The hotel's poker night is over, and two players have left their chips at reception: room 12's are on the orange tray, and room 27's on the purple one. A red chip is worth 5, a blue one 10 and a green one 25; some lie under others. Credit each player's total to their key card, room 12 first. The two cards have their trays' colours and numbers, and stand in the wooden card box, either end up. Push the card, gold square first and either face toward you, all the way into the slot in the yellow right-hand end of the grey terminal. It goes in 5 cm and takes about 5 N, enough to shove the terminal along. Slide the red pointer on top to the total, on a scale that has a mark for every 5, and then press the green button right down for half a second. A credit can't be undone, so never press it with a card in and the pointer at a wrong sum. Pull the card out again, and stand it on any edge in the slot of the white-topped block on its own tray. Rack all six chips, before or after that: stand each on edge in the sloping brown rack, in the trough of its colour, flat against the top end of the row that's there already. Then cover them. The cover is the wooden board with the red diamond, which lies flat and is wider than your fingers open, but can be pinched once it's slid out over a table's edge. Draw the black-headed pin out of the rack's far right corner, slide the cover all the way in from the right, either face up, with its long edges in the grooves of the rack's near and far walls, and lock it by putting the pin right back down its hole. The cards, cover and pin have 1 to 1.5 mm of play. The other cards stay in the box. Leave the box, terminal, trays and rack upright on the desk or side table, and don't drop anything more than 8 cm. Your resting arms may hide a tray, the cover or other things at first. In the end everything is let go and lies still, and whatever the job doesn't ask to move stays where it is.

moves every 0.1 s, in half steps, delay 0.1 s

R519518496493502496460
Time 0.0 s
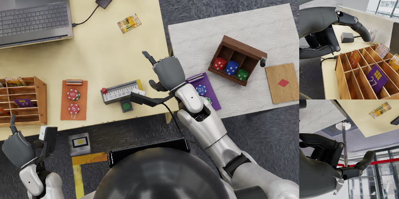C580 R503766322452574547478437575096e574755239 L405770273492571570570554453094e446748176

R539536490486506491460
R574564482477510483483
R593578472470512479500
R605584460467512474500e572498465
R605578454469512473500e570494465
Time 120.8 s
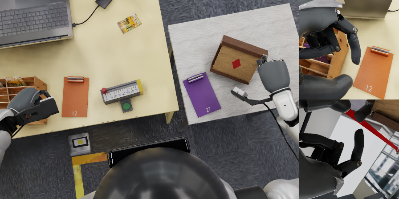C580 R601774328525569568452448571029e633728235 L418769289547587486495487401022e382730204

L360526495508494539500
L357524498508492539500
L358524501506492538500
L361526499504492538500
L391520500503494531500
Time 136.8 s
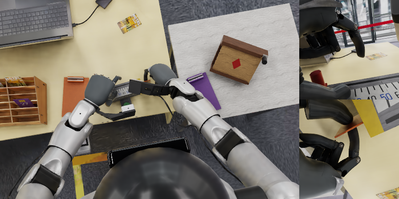C580 R499806318452587488474499597000e567749257 L473790312525586544465551421046e426745228

R489496493 L497510495
R489496493 L497510495
R489496493 L497510495
R489496493 L497510495
R489496493 L497510495
R489496493 L497498497
R489496493 L498484498500500500500
R493496496 L498454498
L497432497
L466450459503502495516
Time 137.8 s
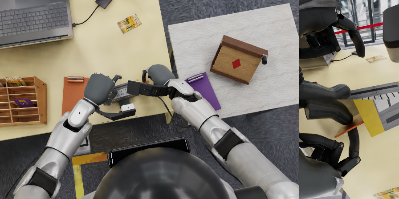C580 R497806317451586487473499596000e566749256 L474784311525586543465550421046e422746225

L438478420503504488516
L410508400498506489510
L400512399500506492500
L412556453492494500500e475500449
L430598502482484506500e525510499
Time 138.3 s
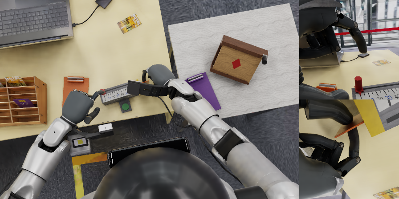C580 R498806317451586487473499596000e567749256 L457780295534583544467555423059e407746210

L474588523483486504500
L502560525487492503500
L510522521
L508500512
L503496505
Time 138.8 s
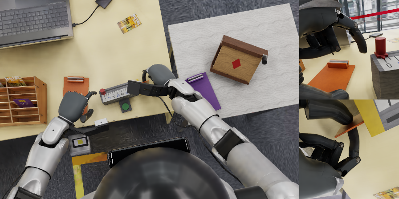C580 R498806317451586487473499596000e567749256 L451796297527589537472544415059e413748213

hold
L502498502
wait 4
L519498506502498498500
L539498511
L550496514
L550496515
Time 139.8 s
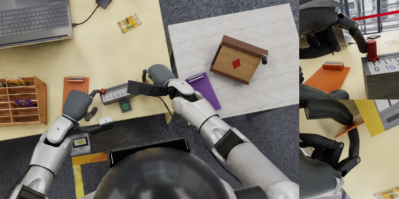C580 R498805317451586487473499596000e567749256 L456796299527588538472545415059e416748214

L550496515502500498500
L550496515
L539496511e537504508
L527496508e530504503
L516502500
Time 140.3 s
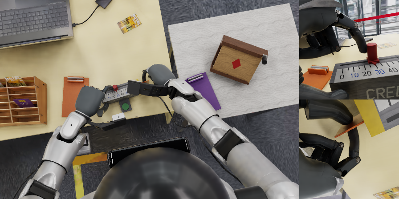C580 R498805317451586487473499596000e567749256 L466795303527587540472547416059e423749217

L509504498
hold
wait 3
L494500499
L488500497
L486488497
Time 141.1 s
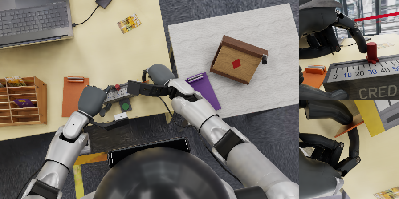C580 R498805317451586487473499596000e567749256 L467795303528587540473547416059e425749217

L489478495
L508470481495494495488
L524468465489488487488
L542498444471480483494
L547530431456472484500
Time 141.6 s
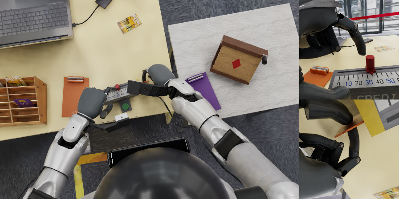C580 R498805317451586487473499596000e567749257 L470788299531588536481542412051e424751210

L551556438445468490500
L548568451438468494500
L544548479451476499500
L541528499463484502500
L525510508482492500500
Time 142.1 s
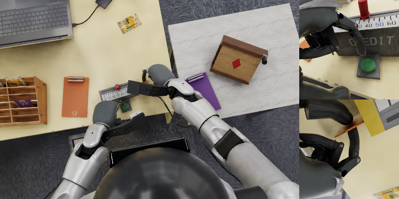C580 R498805317451586487473499596000e567749257 L479802288529596501506499400051e435752203

L512496509
hold
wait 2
L496510499
L494522499501500496500
L492528498501498496500
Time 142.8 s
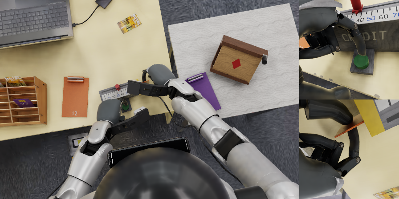C580 R498805317451586487473499596000e567749257 L481803289530595497508494401051e439752206

L490530498503498497500
L493524494500500500500
L492522490495500503500
L492520488493500503500e487500505
L492518488493500503500e487500503
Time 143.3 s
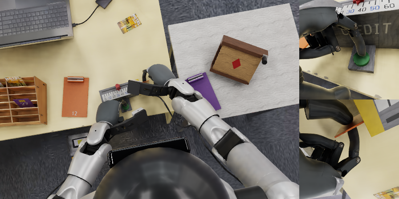C580 R498806317451586487473499596000e567749257 L481807289533594499509496400050e439752207

L491518488495502505500
L491518486495500505500
L491518486493500505500
L491518486493500505500
L491518486493500505500
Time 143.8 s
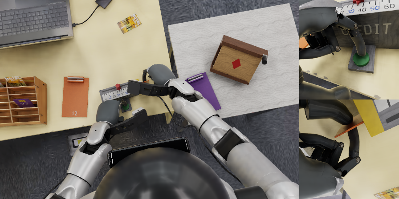C580 R498806317451586487473499596000e567749257 L481807289533594499509496400050e438752207

L491518486495500503500
L491518486495500503500
L491520486495500503500
L493518486493500505500
L493518486493500505500
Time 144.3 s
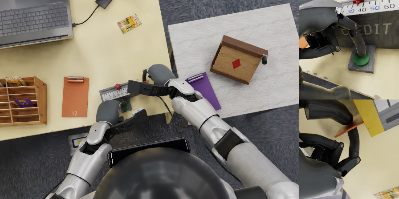C580 R498806317451586487473499596000e567749257 L481807289533594500509496400050e438752207

L491518486493500505500
L491518486495500503500
L491518486495500503500
L492504488
L494490490
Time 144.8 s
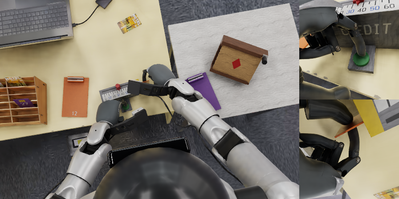C580 R498805317451586487473499596000e567749257 L481807289533595499509496400050e437752207

L488452499510504500500
L480420506523508497500
L476402533545518500500
L477400556558528505500
L475438591558530515500
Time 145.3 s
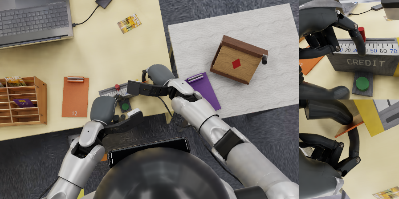C580 R497805317451586487473499596000e566749256 L478789293534592517499518402050e431752206

L476478614552530524500
L470506586545530527500
L466508552541530526500
L473522519521516517500
L486522509507504506500
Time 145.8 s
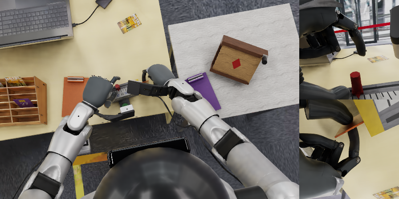C580 R497805317451586487473499596000e567749257 L472787311527585546469552421050e426747223

L500516502
L504508501
L500508498498500502500
L499514496495500503500
L499512496
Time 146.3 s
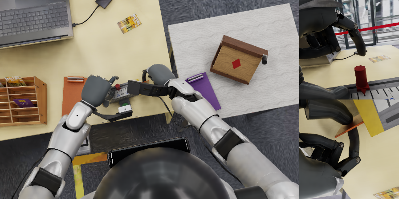C580 R498805317451586487473499596000e567749257 L471790311526584547467554422050e427746226

L497512493
L497512493
L497512493
L497512493
L497512493
L497512493
L497512493
R520500504 L497512493
R541500511 L497512493
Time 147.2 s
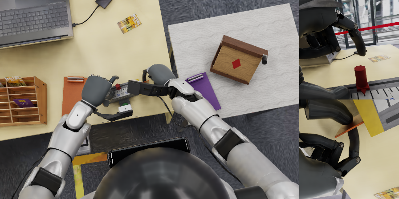C580 R498805317451586487473499596000e567749257 L471790312526585547467553422050e427746227

R557502519 L497512493
R561504522 L495512493
R561504520 L495512493
R563504521 L495512495
R539504511 L495510495
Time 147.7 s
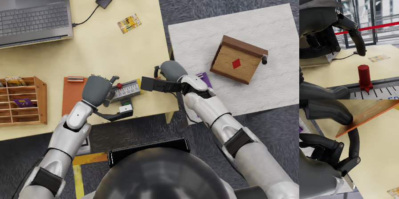C580 R510805321450586487473499596000e575749257 L471790311526585547467553422050e427746227

R516504504 L495510495
R503504497 L495510495
R502504498 L495510495
R502504498 L495510495
R502504498 L495510495
R502504498 L495510495
R502502498 L495510495
L495510495
L495510495
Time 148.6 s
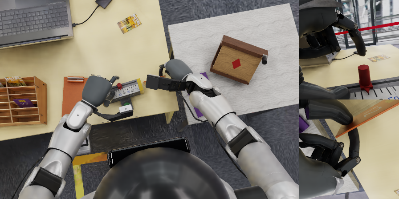C580 R513806322451586487473499596000e578749257 L471790311526585547467553422050e427746226

L495510495
R507480497500500502500 L495496495
R512460494501500506500 L497482497
R518418492507498516500 L503454488499496485475
R520384486510496521500 L509434479496492470475
R499366485512494529500 L511438453486486445491
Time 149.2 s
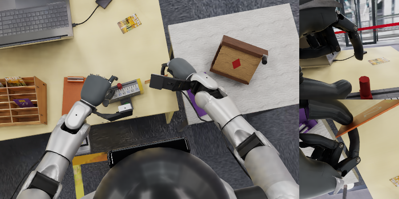C580 R515793321444582488472495596000e583750254 L472783310531584545472553420030e425748222

R477366484512494538500 L512444437478484427500
R430400476512494546500 L507452426473484420500
R395434466511494550500 L500446426473484420500
R379490438503496548500 L498456438478488435500
R387530421500498543500 L497466452484492451500
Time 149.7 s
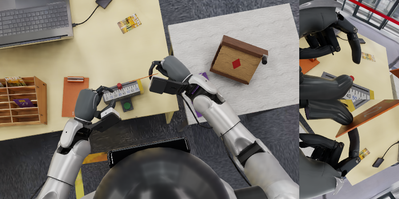C580 R500768314418557492474474593000e582752247 L472767297572558538516540410024e427752203

R420548418496498528500 L498482475491496475500
R452538432496500518500 L500496490497498493500
R481522465498500508500
R491510486
hold
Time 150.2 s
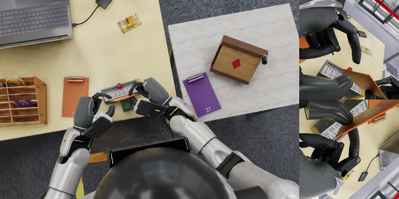C580 R486776300409540491478471593000e569754239 L472764292579548538524532408024e429752196

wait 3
L514508509499502496500
L527518516498504491500
L534518522497504493500
L536516521
L524506514500502500476
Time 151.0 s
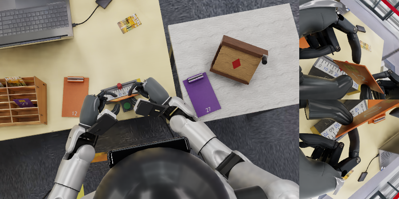C580 R486776300409540491478471593000e569754240 L476768295581546536524529407024e432753199

L509498506500500500476
L501496504
L500498502
hold
hold
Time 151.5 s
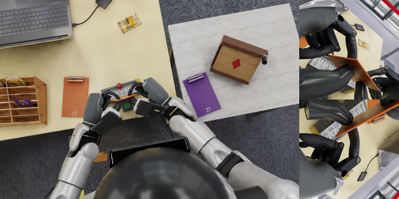C580 R485775300409540491478471593000e569754240 L478769296581546535524529407000e434752201

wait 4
R502500502500500500526
R502500502500500500526
R500500500500500500517
hold
hold
hold
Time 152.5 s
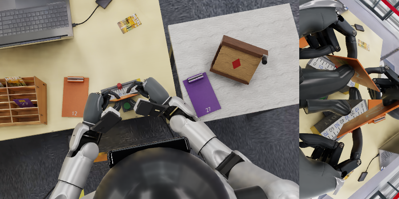C580 R486776300409540491478471593021e569754239 L478768296581546536524529407000e433752202

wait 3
R524488501
R550476505
R542488505 L476492515499510514500
R516500502 L452484532497520530500
L408486553495524558500
L379496563488524579500
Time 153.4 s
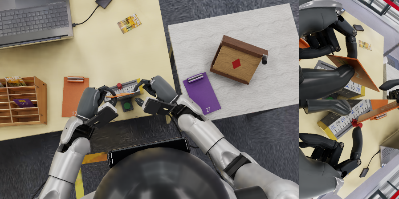C580 R492772301409540491478471593021e575755238 L473768299577559526510528405000e426751206

L363524569481512582500
L365548570480498578500
L379574565476488568500
L387582563476482560500
L418570545481484547500
